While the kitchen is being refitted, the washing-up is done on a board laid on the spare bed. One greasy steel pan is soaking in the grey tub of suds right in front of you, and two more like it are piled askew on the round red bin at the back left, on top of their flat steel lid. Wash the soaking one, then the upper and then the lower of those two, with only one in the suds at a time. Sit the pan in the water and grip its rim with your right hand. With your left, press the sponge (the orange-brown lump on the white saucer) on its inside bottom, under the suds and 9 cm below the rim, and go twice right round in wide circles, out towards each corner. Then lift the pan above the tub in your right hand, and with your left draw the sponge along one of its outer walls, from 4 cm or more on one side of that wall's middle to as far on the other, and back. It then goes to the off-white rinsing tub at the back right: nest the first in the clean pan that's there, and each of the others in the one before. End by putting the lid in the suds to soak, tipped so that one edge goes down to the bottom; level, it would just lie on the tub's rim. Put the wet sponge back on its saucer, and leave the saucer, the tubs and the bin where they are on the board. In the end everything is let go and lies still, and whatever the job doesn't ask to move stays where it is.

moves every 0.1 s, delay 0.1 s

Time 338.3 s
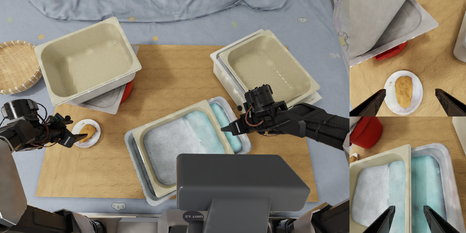C574 R549655285456590506583538540041 L414657281519593532579505439070

L505510488494499497500
L504508490495499497500
L502505494497499498500
L501502497
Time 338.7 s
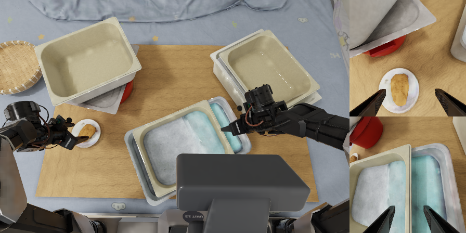C574 R548655285456590506583538541041 L415659279520594528580501439070

hold
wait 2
R495510500501501500500 L496512503500498500500
R490521500501502500500 L491524506500496500500
R489528497 L488538507500494500500
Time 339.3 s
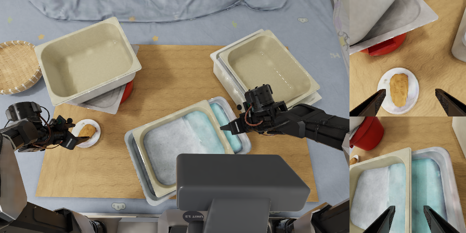C574 R547656286455589509583538541041 L414661279520594529581501441070

R489530496499501499500 L486546508499492499500
R489528498 L490542504498494499500
R490526497 L494535501498496500500
R490525498498500499495 L498526500
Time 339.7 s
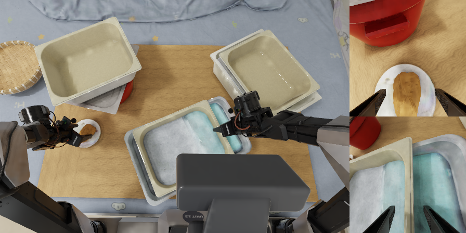C574 R543665287455589511584538540041 L409676283518593531586501448070

R491524499498500499495 L499521500
R495517498 L500520500
R498509497 L501520499
R500504497499500499463 L502513499499500499460
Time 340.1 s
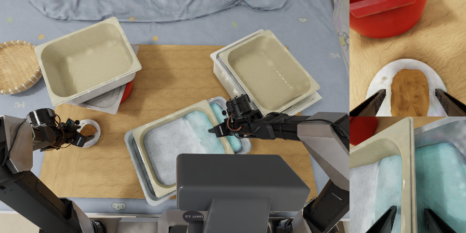C574 R540672287455589509584538540037 L408683283517593532586501449070

R500501498499500500463 L501506499499500499460
R500501498499500499478 L500502501500500500471
R500501499499500500486 L500501501500500501484
R500501499499500500486 L500500501500500500484
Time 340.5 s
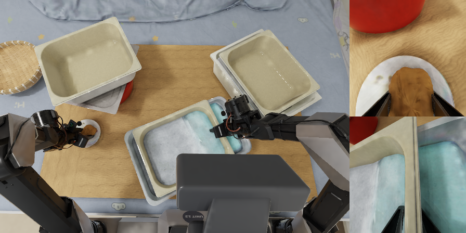C574 R539672286456589510584537540016 L408686282518593531586500449045

R501501498499500500486 L500500501500500500484
L500487500
L500474500
L504459498501503501490
L506450499503505502490
